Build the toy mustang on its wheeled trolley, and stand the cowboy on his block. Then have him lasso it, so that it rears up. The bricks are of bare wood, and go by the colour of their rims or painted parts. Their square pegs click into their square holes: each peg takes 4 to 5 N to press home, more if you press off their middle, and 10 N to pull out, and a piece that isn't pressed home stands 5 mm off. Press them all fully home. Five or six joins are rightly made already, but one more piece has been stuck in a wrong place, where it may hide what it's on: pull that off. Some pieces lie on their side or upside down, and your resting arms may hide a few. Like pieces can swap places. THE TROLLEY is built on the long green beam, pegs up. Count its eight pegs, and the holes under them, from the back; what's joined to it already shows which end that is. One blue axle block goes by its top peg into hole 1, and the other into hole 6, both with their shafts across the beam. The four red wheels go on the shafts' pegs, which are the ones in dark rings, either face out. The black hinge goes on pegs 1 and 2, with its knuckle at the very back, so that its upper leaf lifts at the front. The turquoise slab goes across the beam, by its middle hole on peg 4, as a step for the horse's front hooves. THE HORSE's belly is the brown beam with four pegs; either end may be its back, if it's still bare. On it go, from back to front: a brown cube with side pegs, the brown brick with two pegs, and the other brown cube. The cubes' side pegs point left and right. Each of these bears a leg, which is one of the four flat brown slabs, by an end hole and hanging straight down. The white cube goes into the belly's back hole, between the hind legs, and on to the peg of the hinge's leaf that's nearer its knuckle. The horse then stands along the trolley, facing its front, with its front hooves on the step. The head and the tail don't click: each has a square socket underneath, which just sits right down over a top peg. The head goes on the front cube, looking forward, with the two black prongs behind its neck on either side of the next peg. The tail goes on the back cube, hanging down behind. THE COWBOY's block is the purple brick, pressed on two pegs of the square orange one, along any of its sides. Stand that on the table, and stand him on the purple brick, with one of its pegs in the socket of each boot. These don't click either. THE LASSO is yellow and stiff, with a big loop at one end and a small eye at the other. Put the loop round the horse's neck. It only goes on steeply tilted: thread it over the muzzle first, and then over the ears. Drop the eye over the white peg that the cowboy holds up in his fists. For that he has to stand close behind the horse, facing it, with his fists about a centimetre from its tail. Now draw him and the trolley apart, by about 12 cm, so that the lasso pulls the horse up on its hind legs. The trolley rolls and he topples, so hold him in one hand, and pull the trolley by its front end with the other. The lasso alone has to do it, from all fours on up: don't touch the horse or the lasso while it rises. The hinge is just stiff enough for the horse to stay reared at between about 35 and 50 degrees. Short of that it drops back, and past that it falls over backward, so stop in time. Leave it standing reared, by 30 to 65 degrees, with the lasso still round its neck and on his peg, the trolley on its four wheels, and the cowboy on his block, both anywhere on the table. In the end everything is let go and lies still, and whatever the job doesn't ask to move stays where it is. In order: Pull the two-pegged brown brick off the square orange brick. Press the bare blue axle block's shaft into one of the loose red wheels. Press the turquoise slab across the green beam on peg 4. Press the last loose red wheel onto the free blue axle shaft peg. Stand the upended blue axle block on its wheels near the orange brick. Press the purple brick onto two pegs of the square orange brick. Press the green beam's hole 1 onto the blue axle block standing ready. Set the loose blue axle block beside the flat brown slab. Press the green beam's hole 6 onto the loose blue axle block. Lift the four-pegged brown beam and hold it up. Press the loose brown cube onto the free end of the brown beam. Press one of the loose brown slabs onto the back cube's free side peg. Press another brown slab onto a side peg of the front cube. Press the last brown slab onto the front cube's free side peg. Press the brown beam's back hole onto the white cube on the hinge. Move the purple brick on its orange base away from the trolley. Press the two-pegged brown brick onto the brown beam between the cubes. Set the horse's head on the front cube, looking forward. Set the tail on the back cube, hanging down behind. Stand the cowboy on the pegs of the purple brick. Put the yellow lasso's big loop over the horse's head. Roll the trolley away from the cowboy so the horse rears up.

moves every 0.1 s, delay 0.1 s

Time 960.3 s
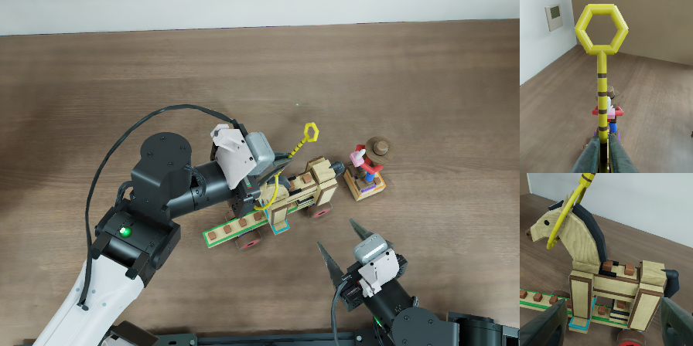C570 R528666287449523583584492553055 L510647311589523540541498409004

R500497500 L508508506498500511497
R501497500 L508508506498500511497
R500498500 L508508507498500511497
R500498500 L508509506498499510497
R500498499 L508509506498499510497
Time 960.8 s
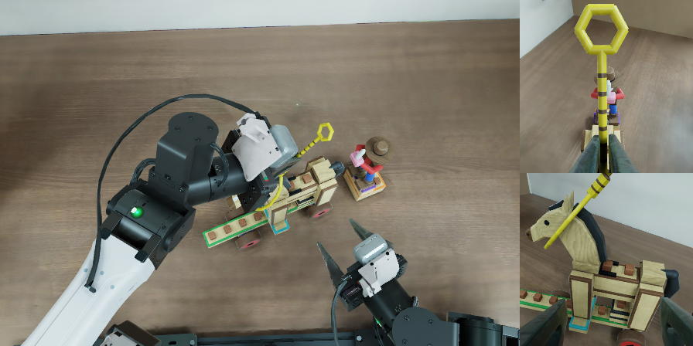C570 R528666287449523583584492553055 L513650312584539537541498409004

R500498499 L508509506498500509497
R500497500 L507508507498500508497
R501498500 L506508505499500507497
R500498500 L505508504499500507497
R500497499 L506508503498500507497
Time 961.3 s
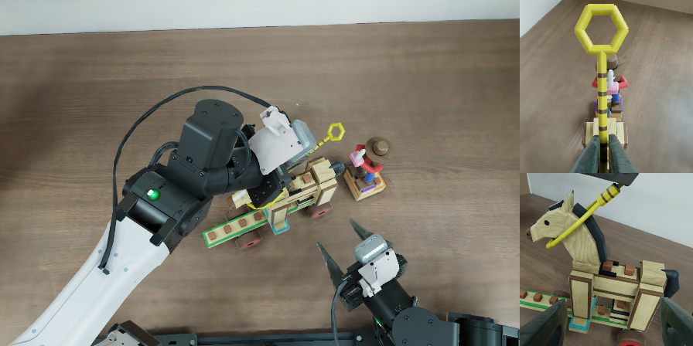C570 R528666287449523583584492553055 L515653314579550536541500409004

R500498499 L506508504498500506497
R500498500 L504506503498500504497
R501498500 L502504502
R500498500 L501503501
R500498500 L502503501
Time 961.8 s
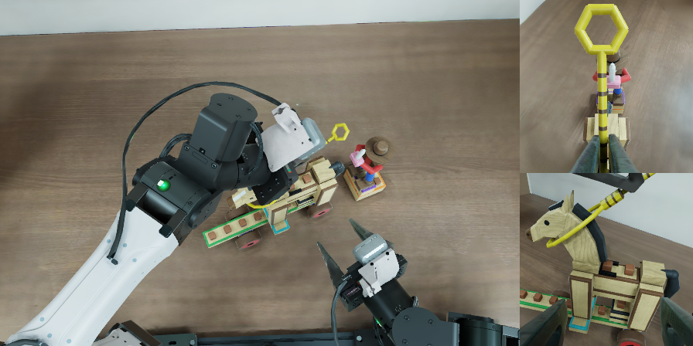C570 R528666287449523583584492553055 L517654314576555535542501409004

R500498499 L502504500
R500498499 L502504500
R500498500 L502504500
R501498500 L502504500
R500498500 L502504500
R500498499 L501503499
R500498499
R500498500
R501497500
R500498500
R500498500
R500498499
R500498499
R500498500
R501498500
R500498499
R500498499
R500497500
R501498500
R500498500
R500497500
R500498499 L503504501499500503497
R500498499 L505507501498501506497
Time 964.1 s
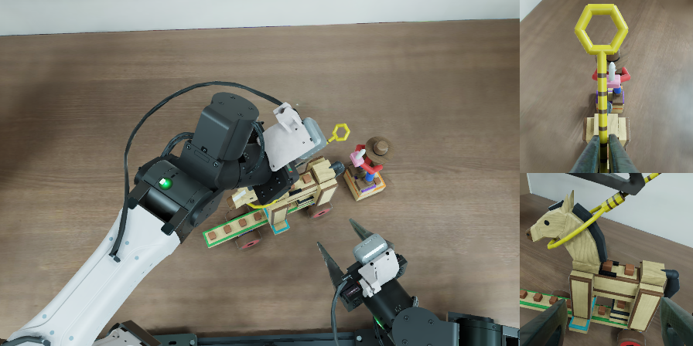C570 R528666287449523583584492553055 L517655314576556534541500409004

R500498500 L507509504498501509497
R501497500 L507509508499500510497
R500498500 L506508510500499510497
R500498500 L506508511500499510497
R500498499 L505509511500499511497
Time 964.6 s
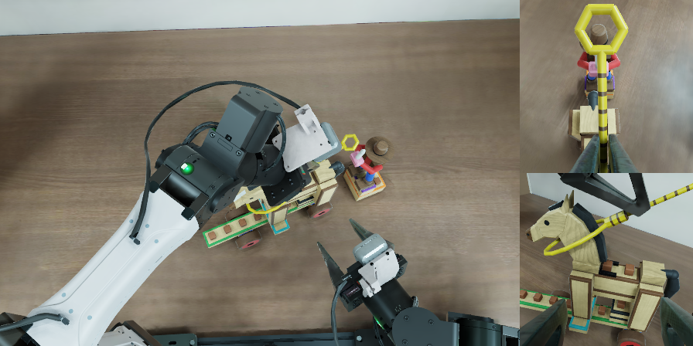C570 R528666287449523583584492553055 L520660313570566526538497407004

R500498499 L506510511500499511497
R500498500 L506511511500499511497
R501498500 L505511511500499511497
R500498500 L505510511501499511497
R500498500 L505510511501499511497
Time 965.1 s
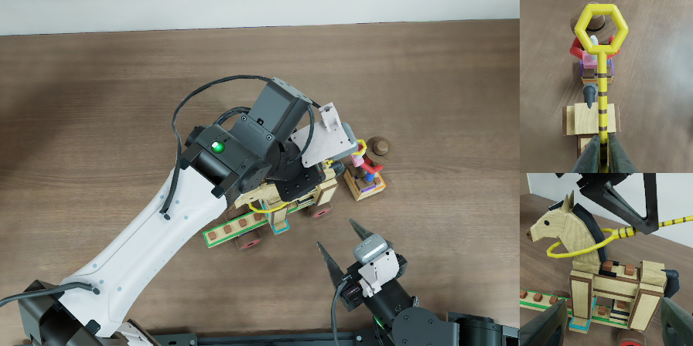C570 R528666287449523583584492553055 L523665314561577521536497407004

R500498499 L505509511501498510497
R500498499 L505509511501498509497
R500498500 L504508511501498508497
R501498500 L503507510502498507497
R500498500 L503507510502498507497
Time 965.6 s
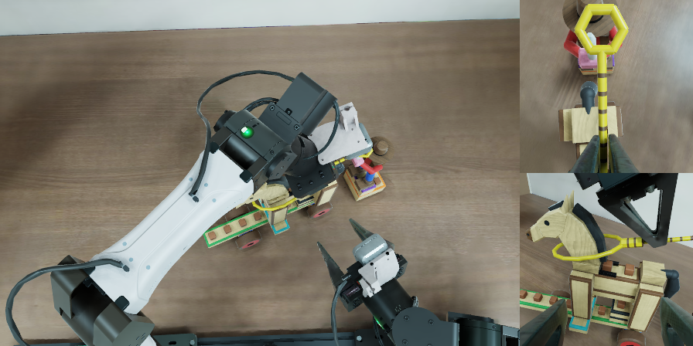C570 R528666287449523583584492553055 L526668315552584517535498406004

R500498500 L503508509501498507497
R500498499 L502506509501498506497
R500498499 L499505508502498504497
R500498500 L498502508502498503497
R501498500 L498501507502498502497
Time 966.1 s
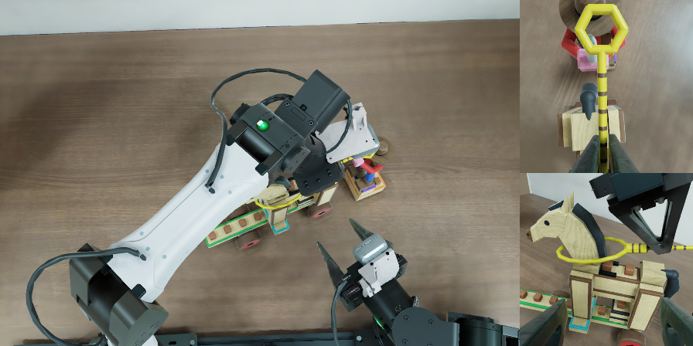C570 R528666287449523583584492553055 L528670316548586516535498406004

R500498500 L498501507502498502497
R500498499 L498502507502498502497
R500498499 L498502507502498502497
R500498500 L498502507502498502497
R501498500 L498502507502498502497
R500498500 L498502507502498502497
R500498499 L499502506
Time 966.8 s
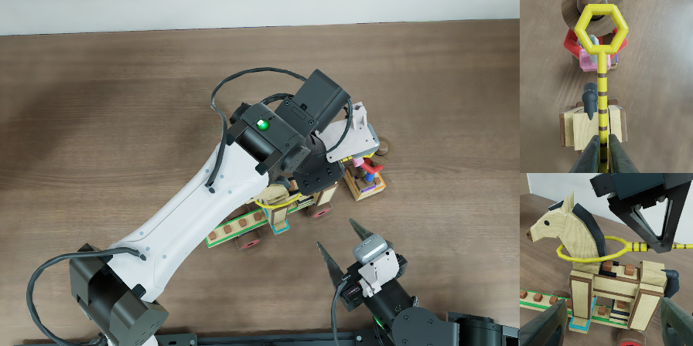C570 R528666287449523583584492553055 L528670316547587517535499406004

R500498499 L499502504
R500498500 L499501503
R501498500
R500498500
R500498499
R500498499
R500498500
R501498500
R500498500
R500498500
R500498499
R500498499
R500498500
R501498500
R500498500
R500498499 L500502499
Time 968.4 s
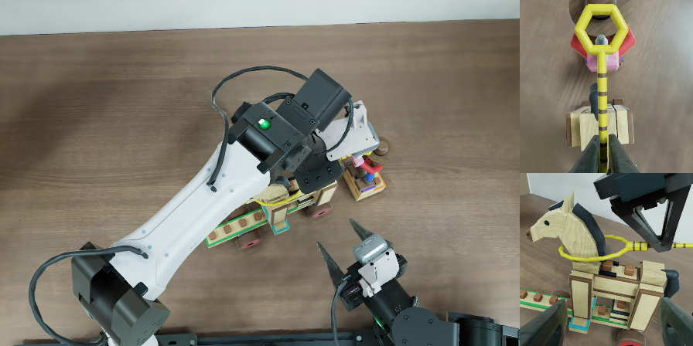C570 R528666287449523583584492553055 L527670318546587519536501407004

R500498499 L500504499499500502497
R500498500 L499506499498500503497
R501498500 L498506499498500504497
R500498500 L498504499499500503497
R500498499 L499502499500500503497
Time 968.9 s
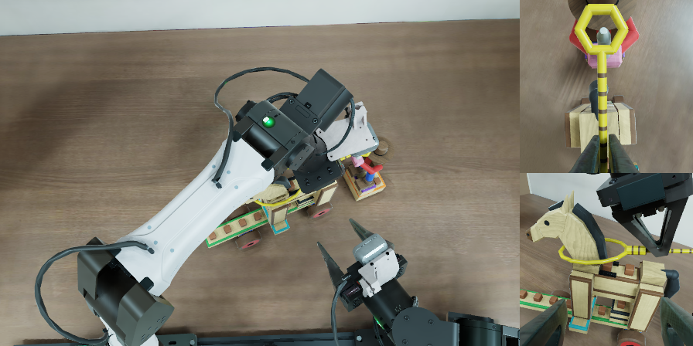C570 R528666287449523583584492553055 L527672318543588517537500407004

R500498499 L499502498499500503497
R500498500 L499503497499501503497
R501498500 L500503497499501503497
R500498500 L500502497499501503497
R500498499 L501501497
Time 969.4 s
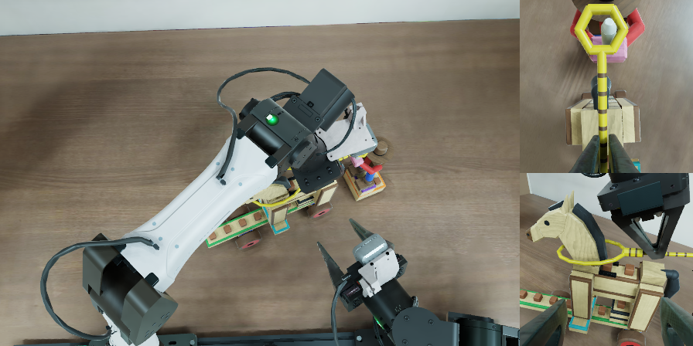C570 R528666287449523583584492553055 L526674318540590516537500407004

R500498499 L501500497
R500498500 L501499496
R501498500 L501498496
R501498500 L501498496
R500498500 L500498496
R500498499 L501498497
R500498499 L501498497
R500498500 L501498497
R501498500 L500499497
R500498500 L501499497
R500498500 L501499497
R500498499 L501499497
R500498499 L501499497
R500498500 L501499497
R501498500 L501499498
R500498499
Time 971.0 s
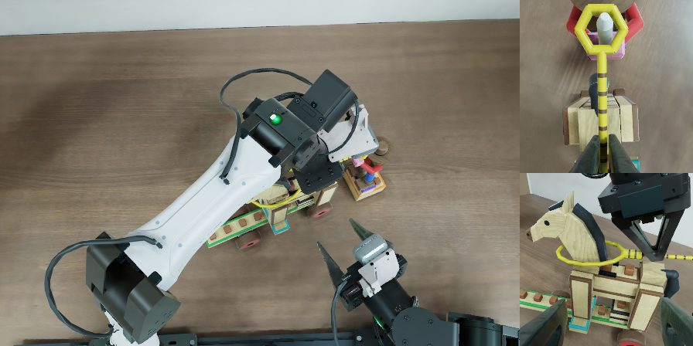C570 R528666287449523583584492553055 L526674318539591516537501407004

R500498499
R500498500
R501498500
R501498500
R500498500
R500498499
R500498499
R500498500
R501498500 L499502499500500501497
R500498500 L497504498499500502497
R500498499 L497506498
R500498499 L498506499499500503497
R500498500 L498507499
R501498500 L498508500
